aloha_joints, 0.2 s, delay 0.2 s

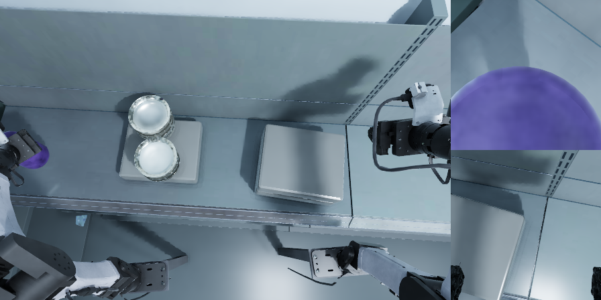R joints -12 77 99 -84 -7 -13, 277 -347 318, 48 3 -88, 4 -100 -1, 94. L joints 37 96 77 -34 2 5, 358 574 169, 50 32 -81, 53 -85 -1, 77. Camera 73 28 898, 31 -2 -95, -7 -100 -1
[0.651, 1.684, 1.347, -0.596, 0.040, 0.080, 0.81, -0.218, 1.340, 1.723, -1.462, -0.122, -0.227, 1.00]

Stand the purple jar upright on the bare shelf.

[0.700, 1.820, 1.290, -0.393, 0.054, 0.073, 0.38, -0.218, 1.340, 1.723, -1.462, -0.122, -0.227, 1.00]
